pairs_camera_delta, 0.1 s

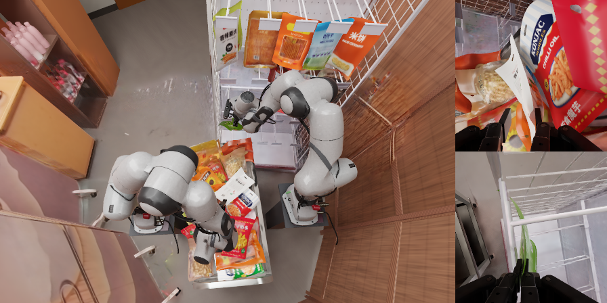R 50 -199 1400, -15 21 97, 23 -94 24, 4. L -18 290 1168, 27 -47 84, -11 85 51, 33. Camera 1275, 1 -42 -91

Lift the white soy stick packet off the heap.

R: position x=-1 y=-4 z=-13 rotation rx=+0.2 ry=+3.0 rz=+2.0 grip=-4 | L: position x=+1 y=+5 z=+10 rotation rx=-1.4 ry=+0.2 rz=-0.9 grip=-1
